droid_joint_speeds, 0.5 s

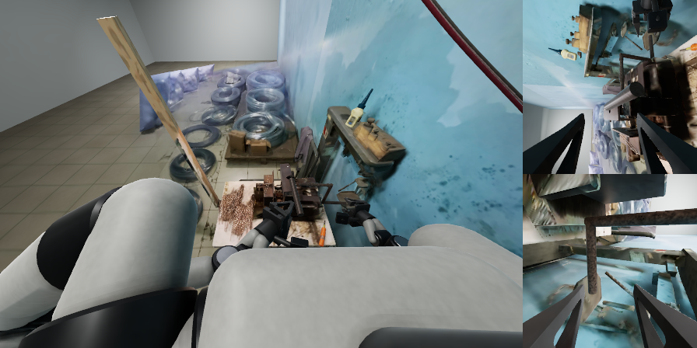R joints 36 32 22 -111 -60 -24 -12, 449 -325 121, 88 18 -45, 46 -2 89, 56. L joints -5 68 -79 -145 -69 29 9, 313 -24 308, 69 -69 -22, -29 1 -96, 58. Torso joints 720. Base. Camera 62 61 741, 69 0 -72, -1 -100 -1

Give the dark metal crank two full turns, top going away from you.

[0.02, 0.01, -0.02, 0.03, -0.01, -0.01, 0.01, 0.37, 0.00, 0.00, 0.00, 0.00, 0.00, 0.00, 0.00, 0.34, 0.000, 0.000, 0.000, 0.000]
